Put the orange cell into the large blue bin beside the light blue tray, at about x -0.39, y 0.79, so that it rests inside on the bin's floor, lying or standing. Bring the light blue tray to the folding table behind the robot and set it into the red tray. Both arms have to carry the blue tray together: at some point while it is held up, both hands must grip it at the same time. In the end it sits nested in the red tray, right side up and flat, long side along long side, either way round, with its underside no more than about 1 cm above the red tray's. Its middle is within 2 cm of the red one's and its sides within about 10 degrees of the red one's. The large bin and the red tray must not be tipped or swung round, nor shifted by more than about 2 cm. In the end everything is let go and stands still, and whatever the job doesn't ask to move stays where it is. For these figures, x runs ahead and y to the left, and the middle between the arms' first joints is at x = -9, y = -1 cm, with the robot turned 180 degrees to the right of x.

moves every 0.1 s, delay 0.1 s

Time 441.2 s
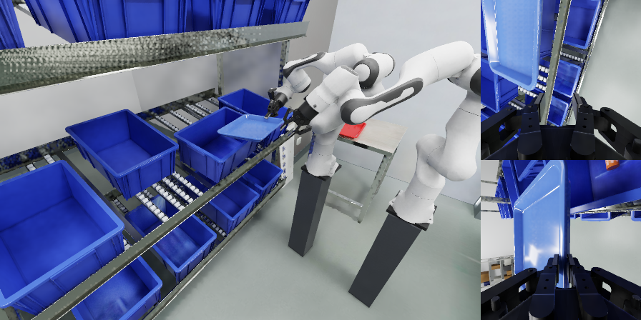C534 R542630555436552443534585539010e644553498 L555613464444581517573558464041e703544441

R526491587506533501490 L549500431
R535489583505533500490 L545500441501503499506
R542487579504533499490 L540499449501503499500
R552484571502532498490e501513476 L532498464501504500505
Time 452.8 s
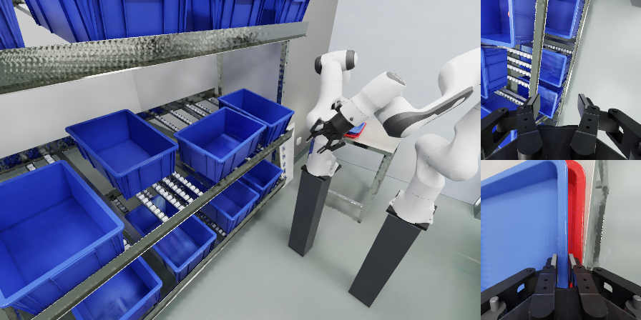C534 R697698650541589520447541426013e633561580 L573612436445581518573558463050e722544436

R500500500501500500512
R501500500500500500505
hold
hold
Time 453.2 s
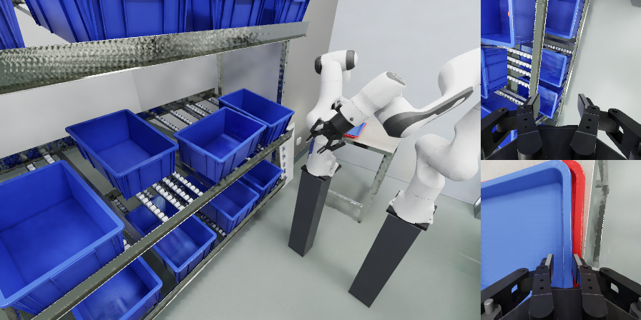C534 R697698650541589520447541426025e633561579 L573612436445581518573558463050e722544436

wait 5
R497493499
R494486497
R489471495
R485458491
R482440489499499500510
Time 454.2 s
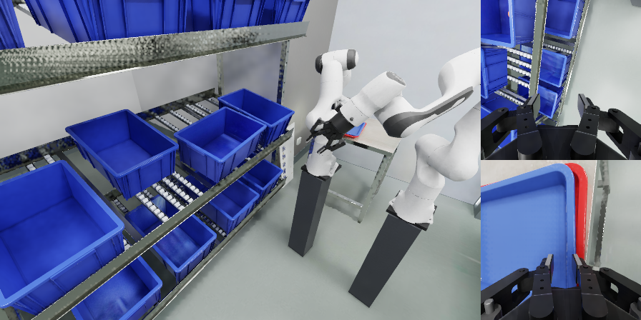C534 R697693650541589521447542426025e634557573 L573612436445581518573558463050e722544436

R481427489499499501510
R482426488499500501517
R483431488500500502508
R484449488499500502514
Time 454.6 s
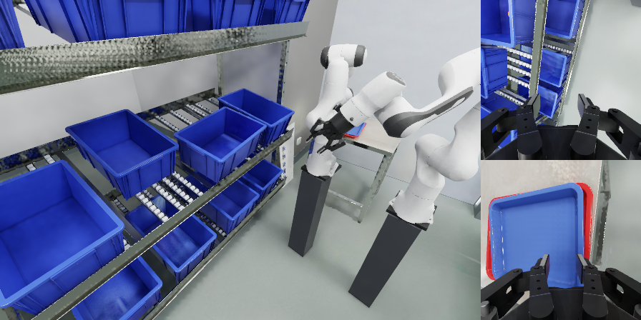C534 R695671649543588521448543426042e634549556 L573612436445581518573558463050e722544436

R486465489499500503508
R487485492498500502507
R489498495
R490505497
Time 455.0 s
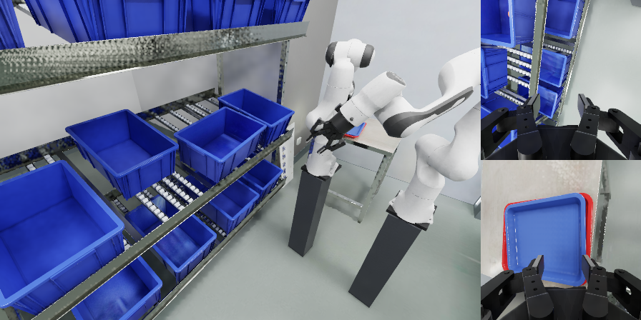C534 R694661647542588522448544427049e634545544 L573612436445581518573558463050e722544436

R492507498
R493506499
R495504500
R497503500
